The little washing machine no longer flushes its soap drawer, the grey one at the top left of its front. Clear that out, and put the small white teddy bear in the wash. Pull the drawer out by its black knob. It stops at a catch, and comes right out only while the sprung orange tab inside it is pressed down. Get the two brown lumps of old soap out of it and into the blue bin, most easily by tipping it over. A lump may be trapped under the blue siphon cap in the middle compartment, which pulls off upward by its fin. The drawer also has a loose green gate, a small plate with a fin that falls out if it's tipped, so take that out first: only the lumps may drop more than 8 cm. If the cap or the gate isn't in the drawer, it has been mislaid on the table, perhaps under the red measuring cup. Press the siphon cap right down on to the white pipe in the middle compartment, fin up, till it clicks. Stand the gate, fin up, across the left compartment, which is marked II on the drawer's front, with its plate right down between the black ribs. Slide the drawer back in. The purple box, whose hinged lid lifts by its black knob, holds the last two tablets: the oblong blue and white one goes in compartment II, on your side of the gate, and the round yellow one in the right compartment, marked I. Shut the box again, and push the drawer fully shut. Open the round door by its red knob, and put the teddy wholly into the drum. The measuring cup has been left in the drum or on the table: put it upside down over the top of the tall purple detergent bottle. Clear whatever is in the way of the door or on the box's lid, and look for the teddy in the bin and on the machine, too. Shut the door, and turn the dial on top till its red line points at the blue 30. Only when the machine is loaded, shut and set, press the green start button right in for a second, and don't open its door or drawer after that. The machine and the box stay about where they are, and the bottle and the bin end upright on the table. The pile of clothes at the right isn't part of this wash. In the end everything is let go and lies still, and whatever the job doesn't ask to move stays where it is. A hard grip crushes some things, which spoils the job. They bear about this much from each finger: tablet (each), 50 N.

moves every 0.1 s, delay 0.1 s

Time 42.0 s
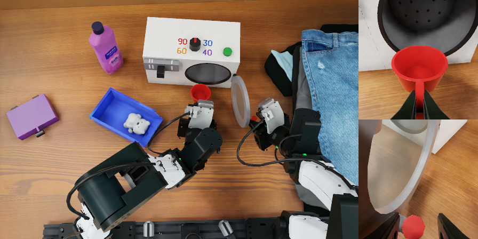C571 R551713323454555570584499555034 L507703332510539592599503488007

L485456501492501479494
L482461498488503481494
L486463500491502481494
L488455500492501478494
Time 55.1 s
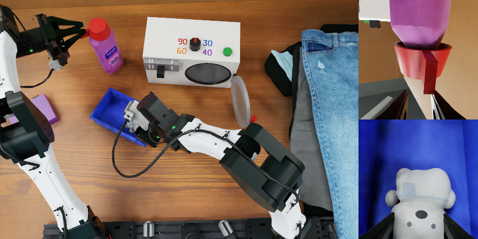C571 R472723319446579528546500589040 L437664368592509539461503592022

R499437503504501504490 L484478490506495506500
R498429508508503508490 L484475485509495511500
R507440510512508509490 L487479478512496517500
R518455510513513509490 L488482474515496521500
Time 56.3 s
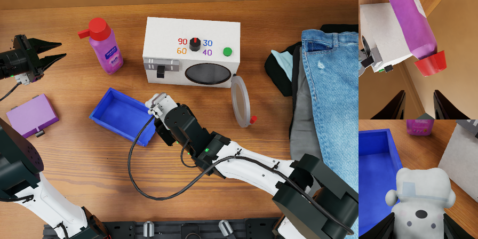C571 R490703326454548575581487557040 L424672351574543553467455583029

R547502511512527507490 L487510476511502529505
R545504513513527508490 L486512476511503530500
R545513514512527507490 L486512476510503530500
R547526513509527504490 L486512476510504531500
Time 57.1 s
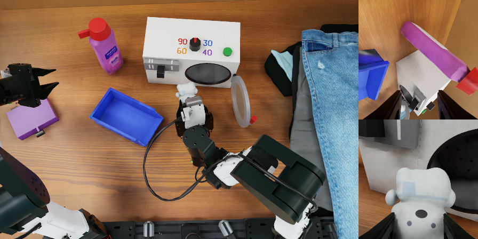C571 R506708338487515598599494514040 L416683339550565557501434575035

R539519507506521503490 L484514475505506531505
R532513505504517502490 L484514475504506531500
R521504503503512502490 L483515475503507531500
R514498503503508503490 L482515474502507531500
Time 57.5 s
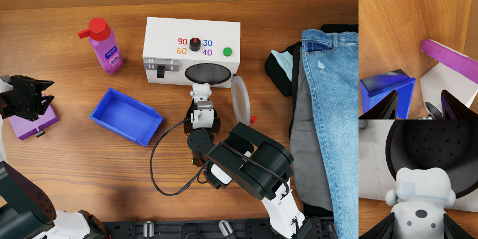C571 R515714340503511599600494498040 L412689332535575556524435572039

R510496502502505503490 L482515474501507531500
R508497502501504502490 L482515474500507531500
R507498501501503502490 L482515474500508531505
R507498501501503502490 L481515473499508531505
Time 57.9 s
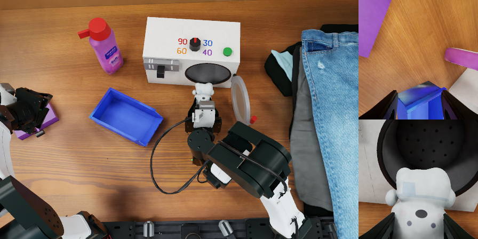C571 R516713340505509599600495495040 L406695325516582555548445568043

R506498501501502502490 L481516473497508531505
R504499500 L481516473496508530500
R502500500 L481516474495508530500
R501501499 L482517474494509530500
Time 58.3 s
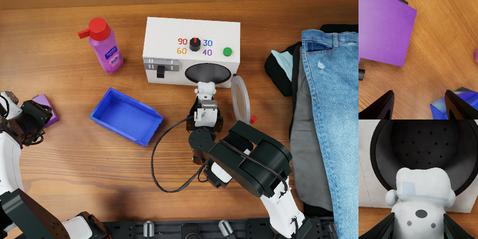C571 R517712341507509599600497494040 L402700319501585552565460565046

L483518476494509529500
L485517478493508527500
R501501499 L488513481494507522500
R501501499 L490509484494506519505
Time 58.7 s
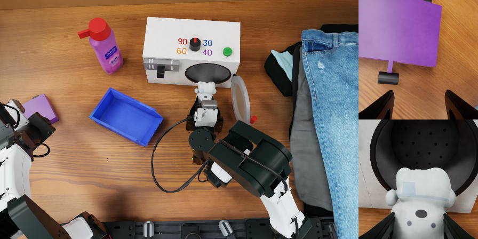C571 R517712341507508599600498494040 L398707313485587548577480560046

R501501499 L491506488496505517505
R501501499 L493505490497504515500
R501501499 L494504490497504513500
L496503491497504512500
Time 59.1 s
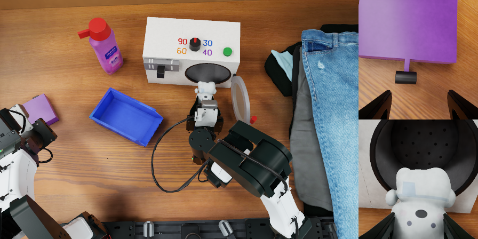C571 R517712341507509599600497494040 L395710310477586545582492557050

L496503492497503512500
L496503492497503511500
L497502493498503510500
L498499494499502508500
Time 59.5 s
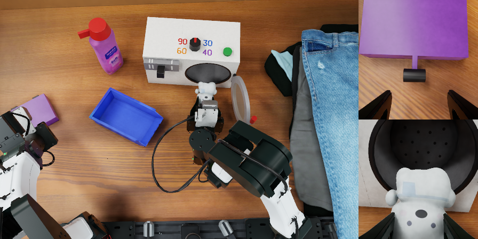C571 R517713341507509599600497494040 L394711309473586544584499554050

L499498495499501506500
L499496497500501505500
L500496497501500505500
L500496497501500504500
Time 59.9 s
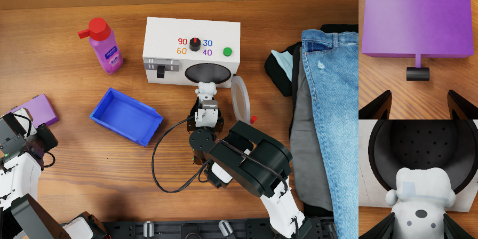C571 R517713341507509599600497494040 L394711308471585543584501554050

L500497498500500503500
L499498499
hold
hold
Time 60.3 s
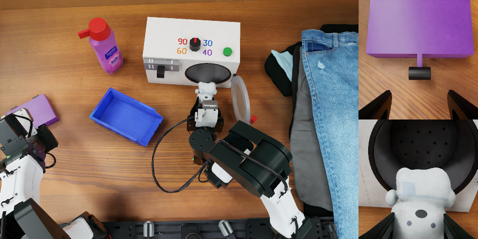C571 R517713341507509599600497494040 L394711308469585543584503554050

hold
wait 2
R501500508 L499506504
R502500516 L497511508
R502499529 L496517510
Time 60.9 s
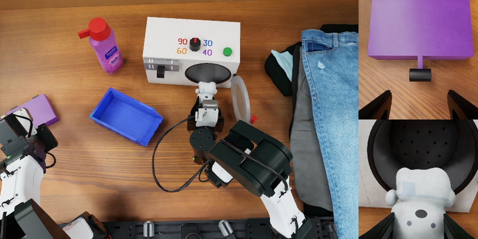C571 R519713343508509599600497492040 L393711310468583545584504553050

R499499540 L496523508498501498500
R496499536 L497519506
R495502534 L498517504
R494503532 L498515503
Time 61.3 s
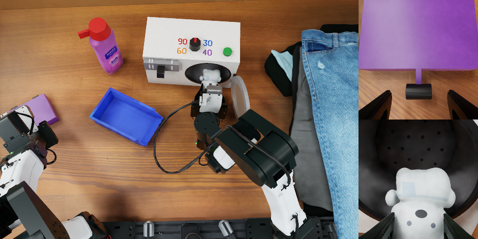C571 R520712353509509599600498491040 L392715313468583545585504553050

R495503531 L498514503
R495503527 L499511501
R494504523 L500508501
R494504520 L500506501
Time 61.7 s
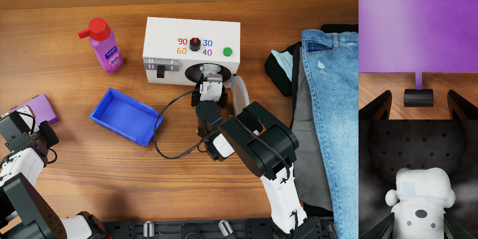C571 R521713361508509599600498492040 L391717313468584545585504553050

R495504517 L500506501
R495503515 L500506500
R495502511 L500506500
R495502511 L500504501
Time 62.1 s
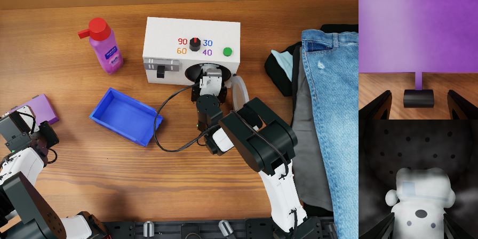C571 R521714365507509599600498493040 L391718313469584544585504553050

R496503512
R496503514 L499499502
R497503512 L499498502
R496502509 L499498502
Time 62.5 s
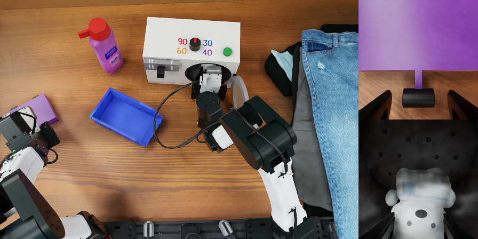C571 R521715367507510599600498493040 L392719313469585543585504553050

R496502506 L499498502
R495502506 L499498502
R496502506 L499498502
R496501506 L499498502
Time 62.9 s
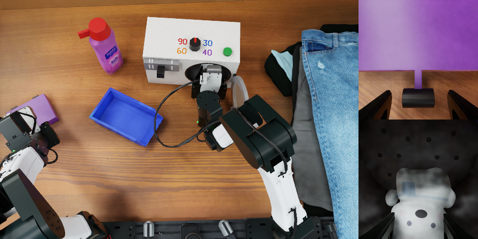C571 R520715368507509599600498494040 L392719313469585544585503553050

R497501504 L499498502
R498500502 L499499502
hold
hold
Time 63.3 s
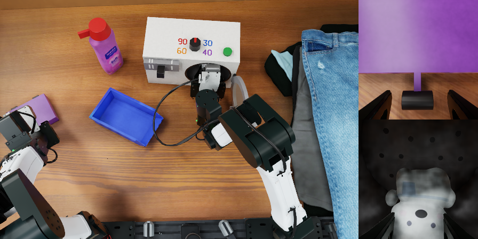C571 R520715368507509599600498494040 L391719313470585544585503553050

hold
hold
hold
hold
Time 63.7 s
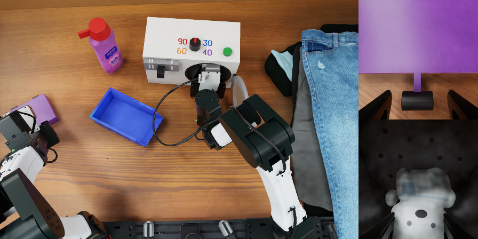C571 R520715368507509599600498493040 L391719313470585544585503553050

hold
R499500501500500500515 L500499500500500500466
R499500501500500500515 L500500500500500500466
R499500501500500500510 L500500500500500500484
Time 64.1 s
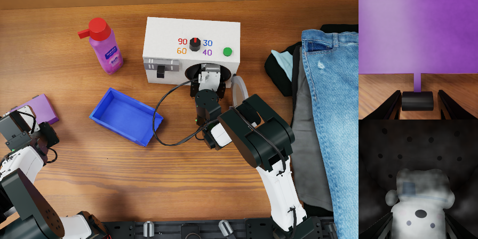C571 R520714369508508599600498492052 L391718313469584544585503553024

R501503499 L501500500500500500494
R501503499 L501500500500500500494
R501503499 L500500499500500500494
R501503499 L500500499500500500504
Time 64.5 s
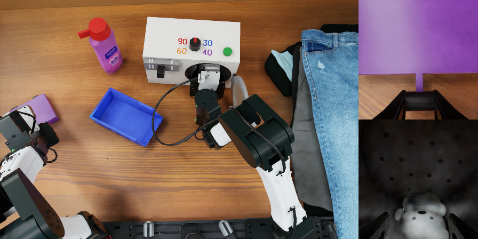C571 R520714369508508599600498492052 L391718313469584544585503553024

R501503499
R501503499
R501503499
R501503499
R501503499
R501503499
R501503499
R501503499
R501503499
R501503499
R501503499
R501503499
R501500495 L500494500
R501497490 L500487500
R501493476 L499474502
R500489462 L497463506
R502488465 L495467508503500502500
R500479464501501502500 L493469510503499502500
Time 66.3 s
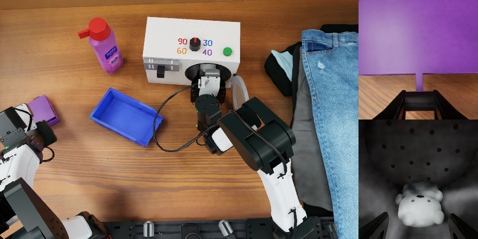C571 R520716361506512599600494495053 L391711313471586542585503552024

R500474461501501503500 L492470511
R501475457500501503500 L491468513502499502500
R501476456497500504500 L490467516503499503500
R504478454493500504500 L489468518504499503500
